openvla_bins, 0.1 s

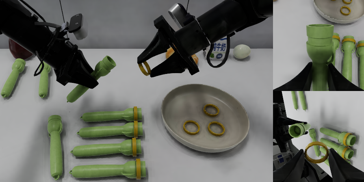R 27 -56 462, -80 45 40, 61 60 53, 38. L -103 -28 498, 63 53 56, 18 61 -77, 20. Camera 429, 1 -73 -68

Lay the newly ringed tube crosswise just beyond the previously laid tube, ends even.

125 126 128 128 125 132 61 132 126 129 131 135 131 15
